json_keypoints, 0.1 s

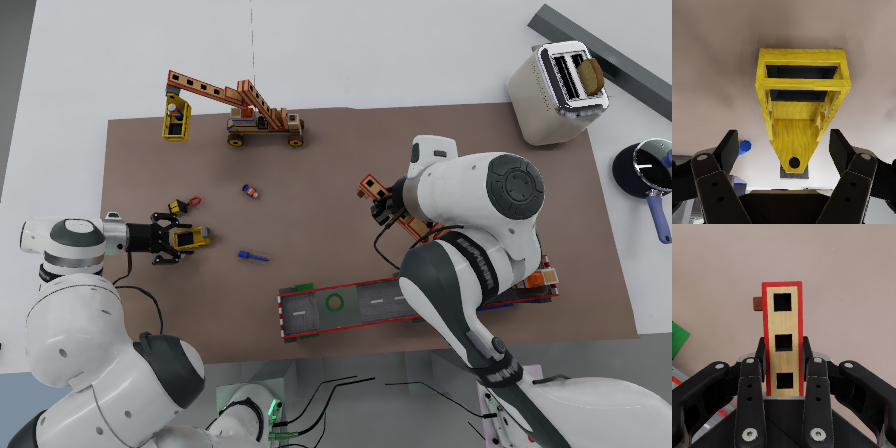R 522 24 311, 28 24 -93, 66 -75 1, 32. L 507 546 41, 7 -69 -73, 99 13 -3, 78. Camera 324 140 934, 23 -2 -97, -5 -100 1
{"right": {"points": [488.4, -4.7, 422.4, 504.3, 43.2, 310.5, 538.7, 4.0, 310.8]}, "left": {"points": [498.9, 627.9, 127.9, 555.4, 552.0, 39.5, 458.8, 539.4, 42.2]}}

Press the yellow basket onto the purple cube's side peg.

{"right": {"points": [488.4, -4.6, 422.5, 514.8, 31.2, 310.6, 528.0, 16.1, 310.7]}, "left": {"points": [505.3, 633.3, 109.9, 565.4, 556.0, 25.0, 468.4, 542.7, 24.9]}}
